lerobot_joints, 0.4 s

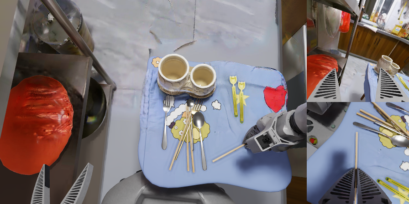R joints 35 -54 -120 -84 12 10 57, 451 -231 17, -14 22 -97, 85 53 0, 4. L joints 126 -17 -9 -163 -16 23 -14, 333 257 230, 92 -1 -38, 11 -95 30, 119. Camera 374 3 857, 22 9 -97, 9 -99 -7
{"right_j1.pos": 35.3, "right_j2.pos": -53.7, "right_j3.pos": -120.2, "right_j4.pos": -83.9, "right_j5.pos": 12.5, "right_j6.pos": 9.6, "right_j7.pos": 57.2, "right_grip.pos": 3, "left_j1.pos": 126.3, "left_j2.pos": -16.8, "left_j3.pos": -9.3, "left_j4.pos": -163.5, "left_j5.pos": -16.5, "left_j6.pos": 23.2, "left_j7.pos": -13.9, "left_grip.pos": 99}

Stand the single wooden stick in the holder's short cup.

{"right_j1.pos": 38.0, "right_j2.pos": -56.0, "right_j3.pos": -120.3, "right_j4.pos": -88.3, "right_j5.pos": 12.6, "right_j6.pos": 7.1, "right_j7.pos": 58.8, "right_grip.pos": 0, "left_j1.pos": 126.3, "left_j2.pos": -16.8, "left_j3.pos": -9.3, "left_j4.pos": -163.5, "left_j5.pos": -16.5, "left_j6.pos": 23.2, "left_j7.pos": -13.9, "left_grip.pos": 99}
